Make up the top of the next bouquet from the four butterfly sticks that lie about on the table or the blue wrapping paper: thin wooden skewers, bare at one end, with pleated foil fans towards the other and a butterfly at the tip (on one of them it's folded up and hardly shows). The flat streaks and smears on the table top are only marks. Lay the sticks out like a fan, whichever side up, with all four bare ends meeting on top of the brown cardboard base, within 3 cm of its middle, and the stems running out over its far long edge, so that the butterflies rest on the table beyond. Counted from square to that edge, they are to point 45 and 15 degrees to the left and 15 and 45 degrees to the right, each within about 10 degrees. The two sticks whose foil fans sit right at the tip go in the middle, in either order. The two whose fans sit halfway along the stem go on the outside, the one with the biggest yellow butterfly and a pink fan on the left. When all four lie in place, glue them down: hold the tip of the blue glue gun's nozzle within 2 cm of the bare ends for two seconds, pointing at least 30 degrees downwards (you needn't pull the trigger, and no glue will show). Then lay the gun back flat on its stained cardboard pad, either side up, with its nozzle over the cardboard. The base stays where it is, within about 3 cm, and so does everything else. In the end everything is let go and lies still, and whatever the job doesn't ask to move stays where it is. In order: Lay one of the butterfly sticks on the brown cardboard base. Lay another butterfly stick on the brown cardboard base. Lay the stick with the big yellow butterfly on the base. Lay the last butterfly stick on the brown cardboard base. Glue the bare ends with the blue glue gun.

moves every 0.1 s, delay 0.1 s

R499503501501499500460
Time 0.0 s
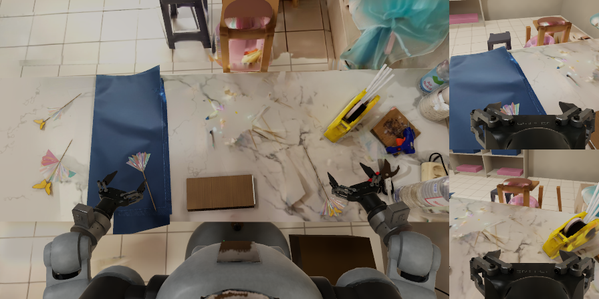C575 R581717297476555580596501529102e579680150 L416722292522561576597497474102e416670146

R497506502501499501460
R495514503500498502460e515495502
R493518506500496501460e521495504
R492526504496496500463
R491527506494497499475
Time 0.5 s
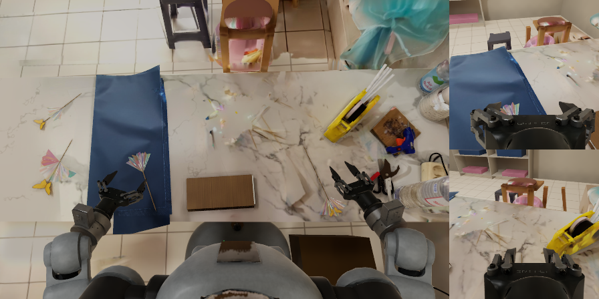C575 R579723299472555579595502532041e586678152 L416722292522561576597497474102e416670146

R491524508490497497489
R492521507487498496500e540504527
R493515507486498494500e587463538
R491514505484497493500
R492517498482495491500
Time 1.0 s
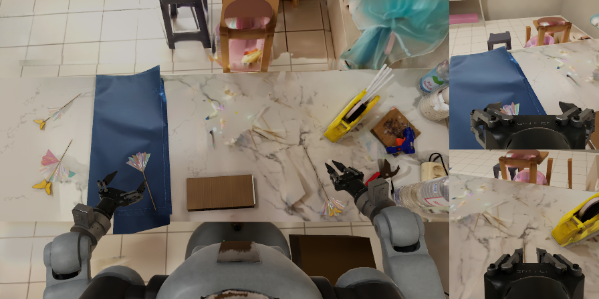C575 R576733303474571565595504532024e609673167 L416722292522561576597497474102e416670146

R494515498483496491500
R495513499483497491500
R497511502484498492500e536424605
R500508503487498493500
R510506502491498492500e504488536
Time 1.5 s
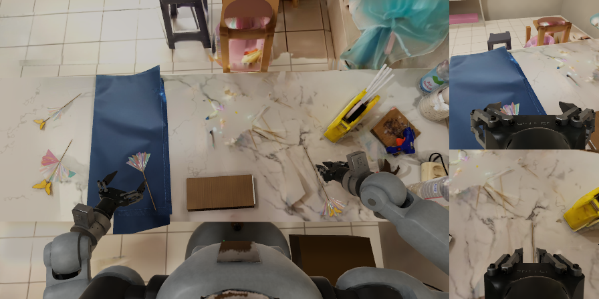C575 R571740302482590540594504535024e642641209 L416722292522561576597497474102e416670146

R501507503492501495500e501499532
R501504505493500495500e501490537
R502502504492499495500e500482540
R503507504488498493500e497473559
R505512504485498491500e492462578
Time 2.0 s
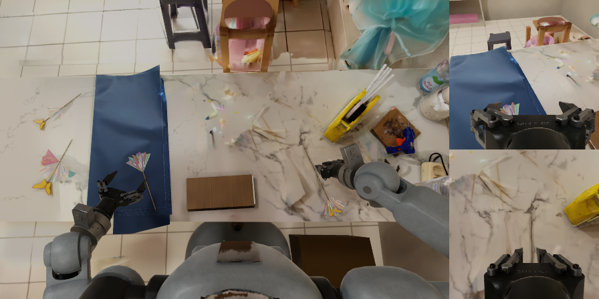C575 R570743302485594532594504535024e642638221 L416722292522561576597497474102e416670146

R511518505485498489500e489460581
R521521506487498487500e487458578
R529519508490499487500e487457566
R533517508494500488500e488463549
R526513508498501492500e491475530
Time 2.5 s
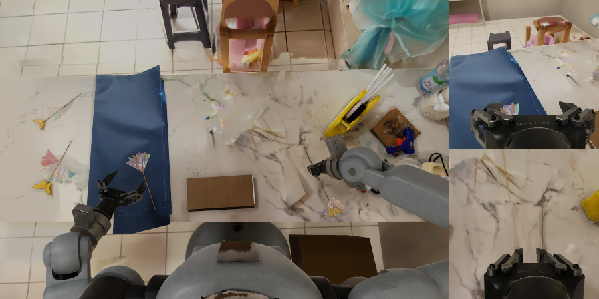C575 R567750302489598517593504536024e640633241 L416722292522561576597497474102e416670146

R511510503499500497500
R501508499
R501507501
R500505499e495491511
R500505499e494488514
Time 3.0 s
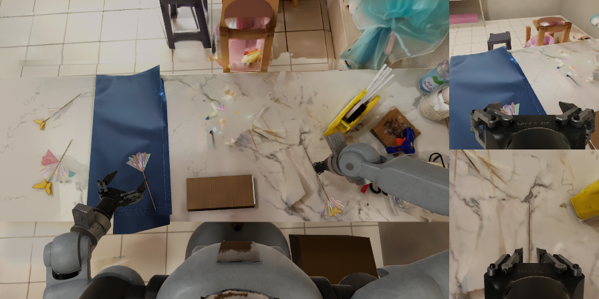C575 R572754304493599516593500536024e637627249 L416722292522561576597497474102e416670146

R501505501
R501506500
R500504500
R500502499e497496505
Re498495504
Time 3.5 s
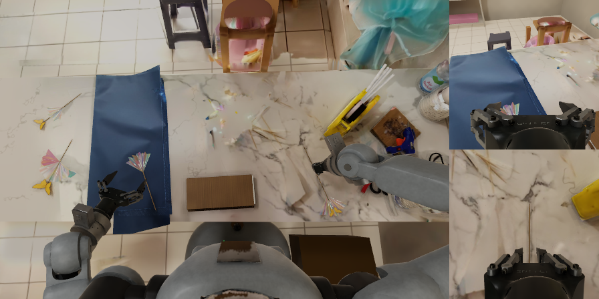C575 R572756304494599516593500536024e635624253 L416722292522561576597497474102e416670146

hold
hold
hold
R500503500
R500505499
R501506497
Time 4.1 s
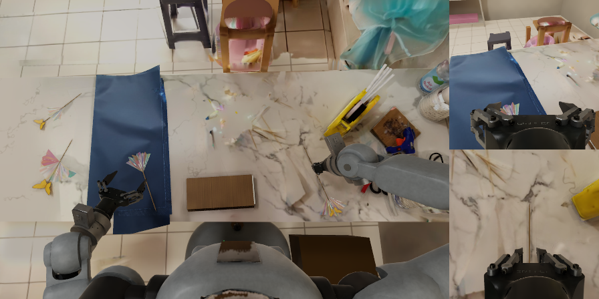C575 R572757304493598516593500536024e635623255 L416722292522561576597497474102e416670146

R501506497e495494510
R500507498500501500500e493492513
R501505499
R501505499
R501506500
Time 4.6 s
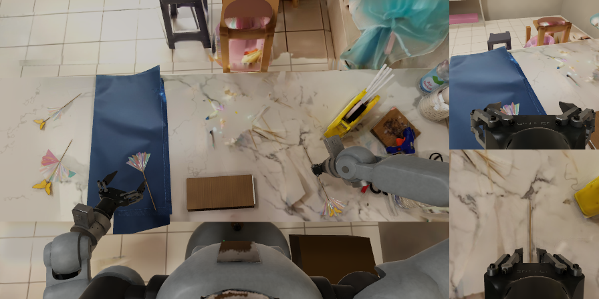C575 R572759303493598516594500535024e633622258 L416722292522561576597497474102e416670146

R501506499
R500505499e494495509
R500504499e494493510
R501502499
R501502500
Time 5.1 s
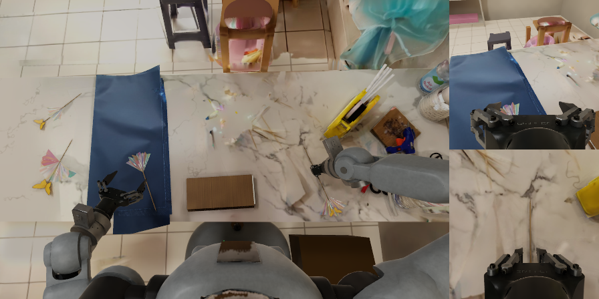C575 R572762303494598516594500535024e631621261 L416722292522561576597497474102e416670146

R500503500
R500504499
R500504498
R500503499e495497507
R500503499e495496508
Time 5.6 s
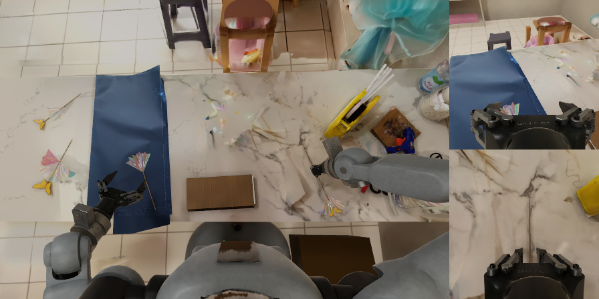C575 R572763303493598516594500535024e630621262 L416722292522561576597497474102e416670146

R501503500
R500503500
R500503499
R500503498
R500500500
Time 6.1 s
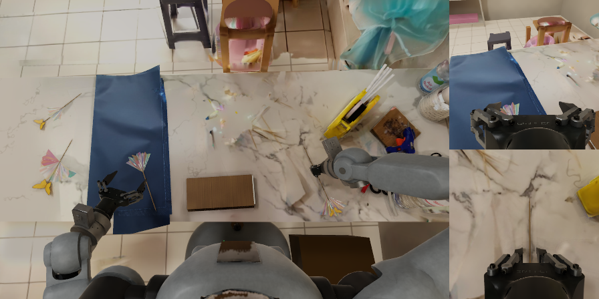C575 R572764303494598516594500535023e629620264 L416722292522561576597497474102e416670146

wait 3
R500501500500500500490
R500501500500500500490
R500502499500500500485
R499503499500500500490
R499503499500500500495
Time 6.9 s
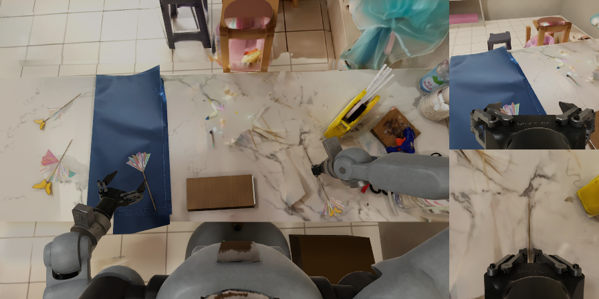C575 R572764303494598516594500535007e629620264 L416722292522561576597497474102e416670146

hold
R501491499
R501481499
R500466501
R499457500
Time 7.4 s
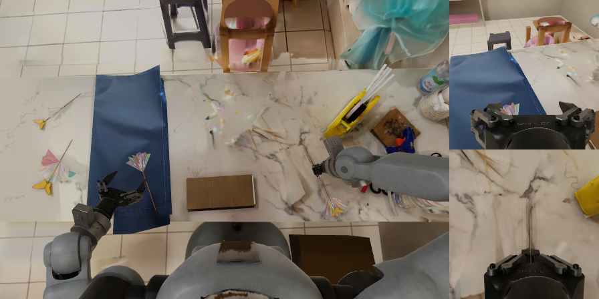C575 R573759303494599516594500535002e630618262 L416722292522561576597497474102e416670146

R498471502
R498490501
R500500498
hold
hold
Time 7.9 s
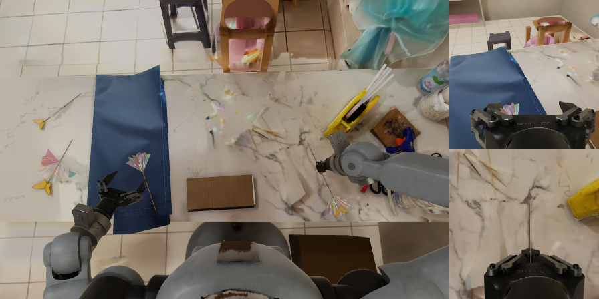C575 R572750304494598516594500535002e633614256 L416722292522561576597497474102e416670146

hold
R498500499500498500500
R495499499500496500500
R490498499500491500500
R486498500500488500500e486485519
R481498501501485501500e481481525
R480498501501481500500
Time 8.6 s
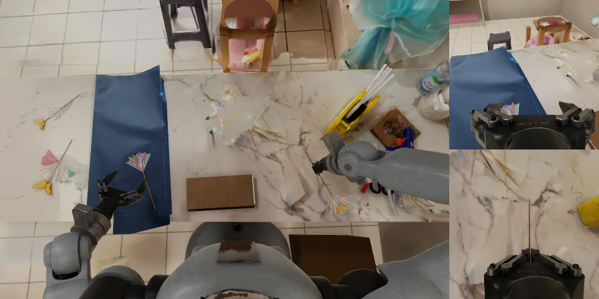C575 R567750303491598516588501548002e629611260 L416722292522561576597497474102e416670146

R479499499500481500500
R479500500500481500500
R479501500501481500500e476486525
R479500500501481500500e473484526
R480499500500481500500
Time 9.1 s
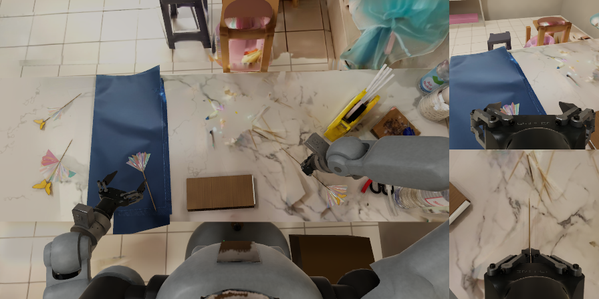C575 R556749303485598513566500575002e620605272 L416722292522561576597497474102e416670146

R480499502500481500500
R479500503501481501500
R478500501501481501500
R478500500500482500500e472491520
R477500501500481501500e471491519
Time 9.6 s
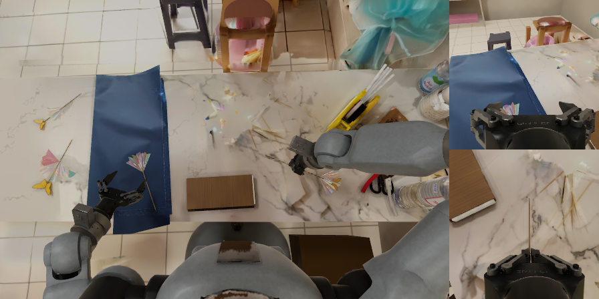C575 R547749304481598508539500592002e610601280 L416722292522561576597497474102e416670146

R479500502500481500500
R481500502500482500500
R478499502500481501500
R478500501500481501500
R477500502501481501500
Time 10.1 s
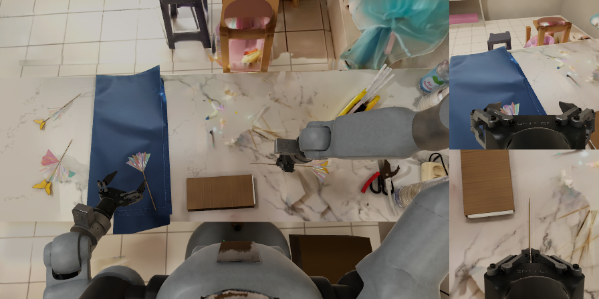C575 R535748304478598500505501600002e596598288 L416722292522561576597497474102e416670146

R478500501500481501500e482504510
R478500501500481501500e484505510
R477500502500481501500
R477500501500481501500
R478500502500481500500e485508509
